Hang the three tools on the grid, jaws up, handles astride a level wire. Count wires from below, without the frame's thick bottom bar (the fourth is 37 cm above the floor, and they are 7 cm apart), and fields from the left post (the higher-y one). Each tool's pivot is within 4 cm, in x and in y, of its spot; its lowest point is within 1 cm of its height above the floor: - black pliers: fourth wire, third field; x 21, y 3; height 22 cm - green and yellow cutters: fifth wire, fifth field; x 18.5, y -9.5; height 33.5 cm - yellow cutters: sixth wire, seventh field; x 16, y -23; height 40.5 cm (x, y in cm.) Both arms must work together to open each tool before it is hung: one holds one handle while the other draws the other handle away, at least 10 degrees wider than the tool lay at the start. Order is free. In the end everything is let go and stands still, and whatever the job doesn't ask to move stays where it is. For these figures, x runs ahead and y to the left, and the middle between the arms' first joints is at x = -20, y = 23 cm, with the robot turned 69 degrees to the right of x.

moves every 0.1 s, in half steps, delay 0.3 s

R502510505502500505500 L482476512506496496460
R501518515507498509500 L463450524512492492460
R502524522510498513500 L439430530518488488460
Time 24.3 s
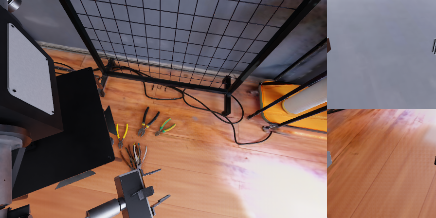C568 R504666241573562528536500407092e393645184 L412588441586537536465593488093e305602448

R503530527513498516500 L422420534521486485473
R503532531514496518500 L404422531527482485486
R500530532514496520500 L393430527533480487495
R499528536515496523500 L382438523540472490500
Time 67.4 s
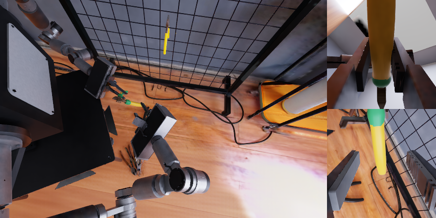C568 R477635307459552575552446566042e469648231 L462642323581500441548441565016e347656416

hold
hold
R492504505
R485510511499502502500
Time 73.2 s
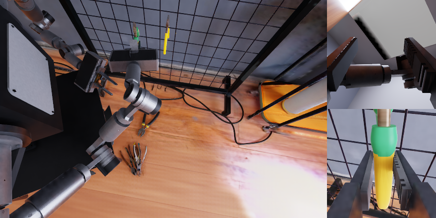C568 R473620375494536593600500507016e442642269 L450642331580500441549443566042e337649427

R497550542e498506493
R497552542e504504495
R499552540496500499490
R495552541500500500490
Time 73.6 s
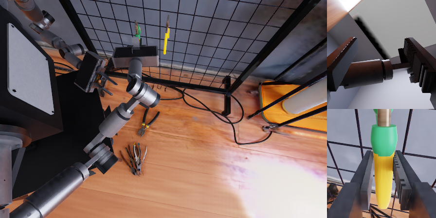C568 R473627385494534594600499507016e440642270 L450642331580500441549443566042e337649427

R497548542504500500490
R498542532496500500490
R497536525485500501490
R499520513479500498490
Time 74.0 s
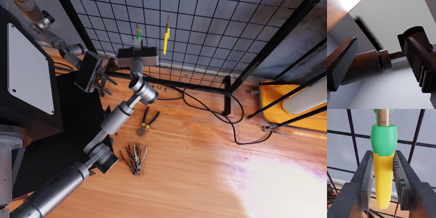C568 R472638394494534594600498507016e440642270 L450642331580500441549443566042e337649427

R500510500477500498490e539474515
R501504496479500498490e540476513
R503506497482500497490
R501510496486500499490
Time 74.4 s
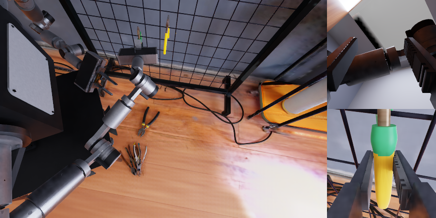C568 R471645398494545589600500507016e443638273 L450642331580500441549443566042e337649427

R500510500492498499490
R500506500
hold
hold
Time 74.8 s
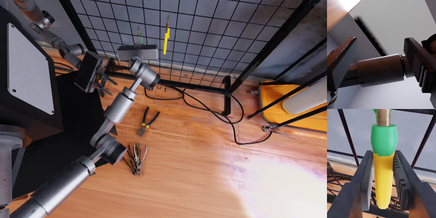C568 R472646397494555583600499508016e448634276 L450642331580500441549443566042e337649427

hold
R500500500498500499516
R500500500498500499516
R500500500500500500511
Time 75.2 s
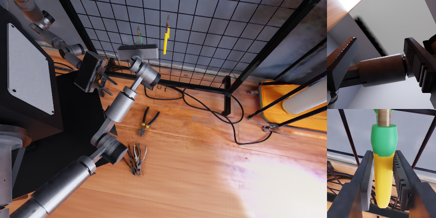C568 R472646397493556583600499508016e449633276 L450642331580500441549443566042e337649427

hold
hold
hold
R500494489
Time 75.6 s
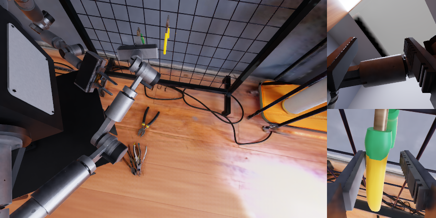C568 R472646397494556583600499508030e449633276 L450642331580500441549443566042e337649427

R502486479
R503480471
R503476465
R519496445494504504500
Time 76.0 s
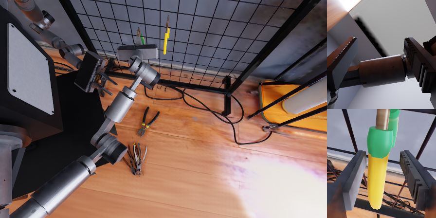C568 R472646396494556582600499508030e449634275 L450642331580500441549443566042e337649427

R536516428489508506500
R549538418484512509506e527522463
R554552416481516510506e530520462
R554574416476518512500
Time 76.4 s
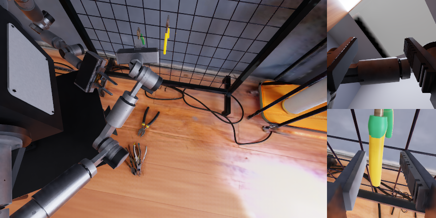C568 R474643386494558581600501507030e451636272 L450642331580500441549443566042e337649427

R547586424473520515500
R533598436470522516500
R522610442470524516500
R508616445469524514500
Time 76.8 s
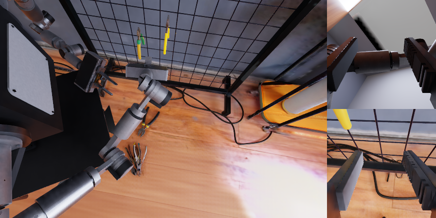C568 R485655369498570572599509494036e455640265 L450642331580500441549443566042e337649427

R501616447468524511500
R494614448469524509500
R491614447470524510500
R487612446472524506500
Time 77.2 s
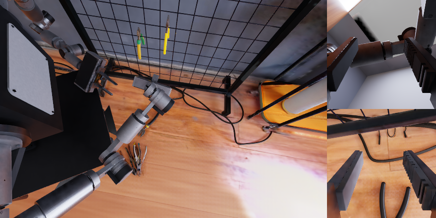C568 R489679357501584554595517473036e454643262 L450642331580500441549443566042e337649427

R488610444471524504500
R484608442471526502500
R483604440474526501500
R483590444479522498500
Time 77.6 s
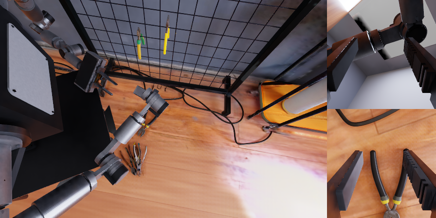C568 R487704345503594533587514452036e450646261 L450642331580500441549443566042e337649427

R485576451482518497500
R485562460486514499500
R490548466490510498500
R495524481494506500500
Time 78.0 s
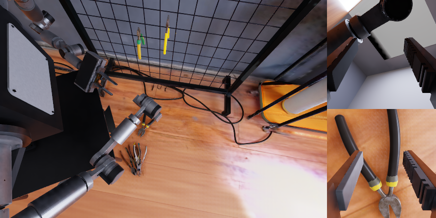C568 R484725332508599514576503435036e445648260 L450642331580500441549443566042e337649427

R497506497
hold
hold
hold
